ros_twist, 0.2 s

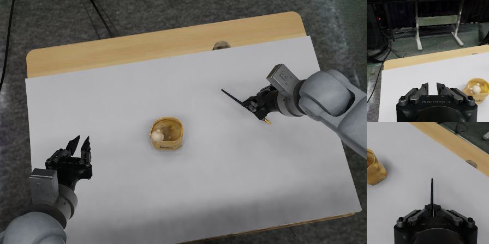R 490 -162 55, 36 36 -86, 69 -72 -1, 5. L 421 228 189, 77 -22 -60, -26 -96 2, 19. Camera 97 63 1137, 32 -6 -94, -17 -99 0

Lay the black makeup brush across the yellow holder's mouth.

right_twist: {linear: {x: -0.054, y: 0.153, z: 0.087}, angular: {x: -0.04, y: 0.03, z: -0.01}}
right_gripper: {position: 0.000}
left_twist: {linear: {x: 0.000, y: 0.000, z: 0.000}, angular: {x: 0.00, y: 0.00, z: 0.00}}
left_gripper: {position: 0.020}
